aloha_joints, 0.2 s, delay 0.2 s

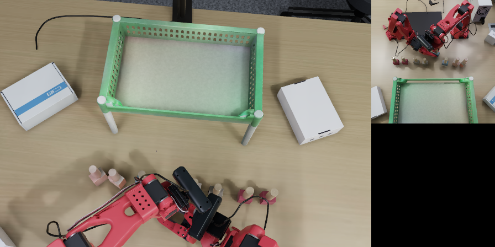R joints -62 26 59 -66 94, 124 47 25, 45 83 -34, 88 -47 4, 20. L joints 49 -2 10 80 -5, 129 40 67, 2 -1 -100, -54 84 -1, 13. Camera 4 7 831, 36 1 -93, 6 -100 2
[0.861, -0.030, 0.181, 1.400, -0.093, 0.11, -1.079, 0.460, 1.024, -1.148, 1.649, 0.17]

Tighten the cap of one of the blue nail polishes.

[0.860, -0.007, 0.171, 1.407, -0.096, 0.00, -1.083, 0.469, 1.023, -1.146, 1.658, 0.00]
